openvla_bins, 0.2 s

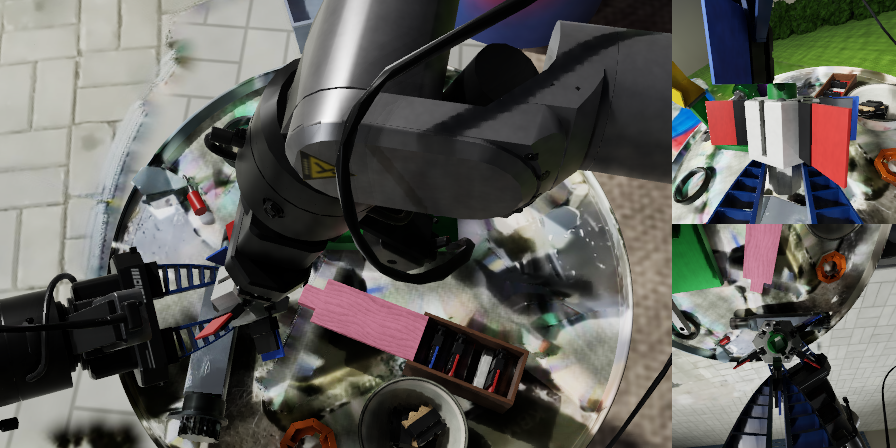R -71 25 608, -29 35 89, -17 90 -41, 9. L -97 69 709, 91 -19 37, 26 96 -14, 30. Camera 797, 0 -41 -91

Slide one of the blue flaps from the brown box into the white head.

125 129 131 128 128 130 0 128 128 128 128 128 128 0
